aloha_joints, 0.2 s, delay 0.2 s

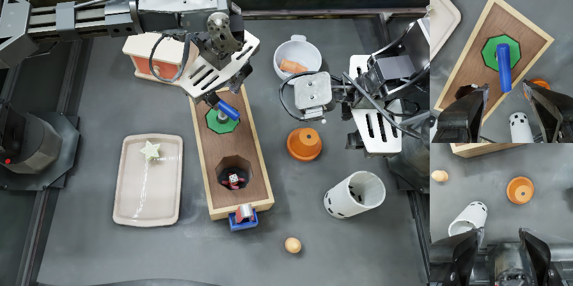R joints 8 -18 19 0 87 9, -40 -205 224, 1 2 -100, 100 -1 1, 44. L joints 7 21 -21 0 89 -130, 47 5 186, 1 -2 -100, 72 -70 2, 42. Camera -249 1 696, 37 4 -93, 2 -100 -4
[0.120, 0.364, -0.372, 0.002, 1.555, -2.270, 0.73, 0.137, -0.310, 0.325, -0.004, 1.520, 0.165, 0.76]

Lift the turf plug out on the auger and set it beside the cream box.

[0.130, 0.379, -0.255, 0.008, 1.446, -2.337, 0.72, 0.143, -0.310, 0.329, -0.006, 1.524, 0.169, 0.76]
